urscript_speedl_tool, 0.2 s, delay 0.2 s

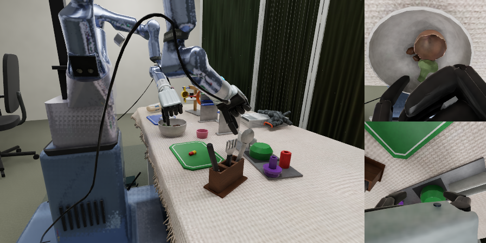R 169 192 579, 27 95 -13, 32 4 95, 61, tips -10 58 133, -10 138 140, -16 85 83, -34 84 78, -53 89 76. L -66 233 787, -26 96 -9, 31 0 -95, 42, tips 21 63 129, 24 127 135, 23 85 77, 39 86 69, 57 92 62. Camera 286, 0 28 96, 100 0 0

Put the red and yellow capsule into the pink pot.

speedl(in_tool([0.072, -0.023, -0.001, -0.07, 0.05, -0.43]), a=5) # right
rq_move(189) # right
set_thumb([-0.004, 0.075, -0.011]) # right
set_index([0.002, -0.077, -0.012]) # right
set_middle([0.000, 0.000, 0.000]) # right
set_ring([0.000, 0.000, 0.000]) # right
set_little([0.000, 0.000, 0.000]) # right
speedl(in_tool([-0.041, -0.002, -0.134, 0.00, 0.00, 0.00]), a=5) # left
rq_move(135) # left
set_thumb([0.000, 0.000, 0.000]) # left
set_index([0.000, 0.000, 0.000]) # left
set_middle([0.000, 0.000, 0.000]) # left
set_ring([0.000, 0.000, 0.000]) # left
set_little([0.000, 0.000, 0.000]) # left
